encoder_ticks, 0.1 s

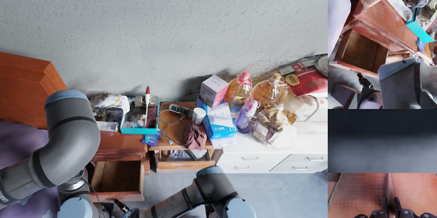R joints 23 -200 -79 98 32 -90, 141 283 93, 57 82 -1, -1 1 100, 13. L joints 29 -68 -114 -128 82 98, 81 508 640, 43 -49 -76, 25 -74 62, 88. Camera -98 -43 1299, 64 2 -77, 1 -100 -2
2315,-224,1149,3162,2412,1019,13,2380,1274,750,593,2983,3160,88

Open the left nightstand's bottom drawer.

2324,-222,1149,3169,2399,1019,0,2380,1274,750,593,2983,3160,88
